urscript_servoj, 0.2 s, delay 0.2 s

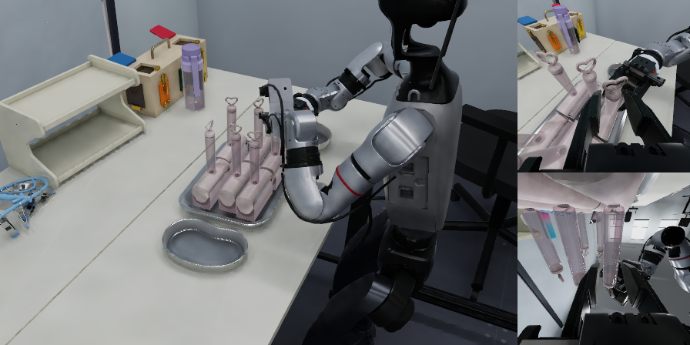R joints -64 -61 97 10 -95 46 -42, 287 -38 133, 24 97 -3, -97 24 1, 31. L joints -44 21 -10 -36 -35 83 -20, 288 -29 162, 45 -79 -42, -87 -50 0, 31. Camera -73 907 735, 32 -75 -58, -92 -40 0
servoj([-1.1136, -1.0669, 1.6952, 0.1671, -1.6666, 0.8071, -0.7278]) # right
rq_move(157) # right
servoj([-0.7701, 0.3704, -0.1752, -0.6220, -0.6158, 1.4442, -0.3463]) # left
rq_move(158) # left

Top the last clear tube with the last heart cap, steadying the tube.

servoj([-1.1295, -1.1617, 1.6978, 0.1913, -1.5976, 0.7365, -0.8960]) # right
rq_move(155) # right
servoj([-0.8608, 0.4095, -0.0161, -0.6645, -0.8716, 1.6109, -0.2363]) # left
